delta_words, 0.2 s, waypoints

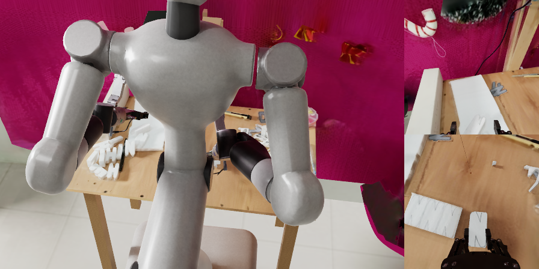R 43 1227 1149, -11 81 57, 99 3 14, 30. L -228 1135 1274, 24 59 77, 95 0 -30, 69. Camera 1260, 0 70 72, 100 0 0

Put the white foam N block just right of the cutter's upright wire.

R right 3 up 16 away 4 tipaway 0 close 6
